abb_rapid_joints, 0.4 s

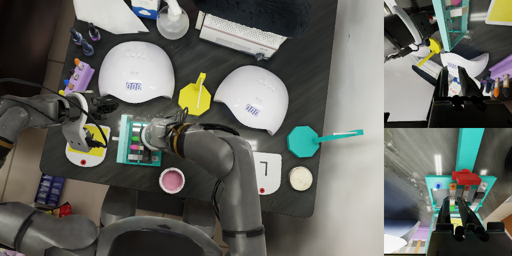R joints -106 -4 117 15 -89 -35 -14, 220 65 23, -3 20 -98, -99 -11 1, 15. L joints -44 87 -39 -5 44 -57 -17, 273 153 134, 34 -55 -76, 9 83 -55, 18. Camera 146 30 859, 15 -9 -99, 17 -98 11
T_ROB_R: MoveAbsJ [-106.1,-3.9,116.8,14.8,-89.5,-34.5,-14.5], vmax, fine, tool0;
T_ROB_R: g_MoveTo 15.2;
T_ROB_L: MoveAbsJ [-44.5,86.8,-39.4,-4.9,43.5,-56.6,-17.5], vmax, fine, tool0;
T_ROB_L: g_MoveTo 18.4;

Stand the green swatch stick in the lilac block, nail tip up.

T_ROB_R: MoveAbsJ [-106.2,-3.9,116.9,15.0,-89.7,-34.4,-14.9], vmax, fine, tool0;
T_ROB_R: g_MoveTo 5.9;
T_ROB_L: g_MoveTo 18.9;
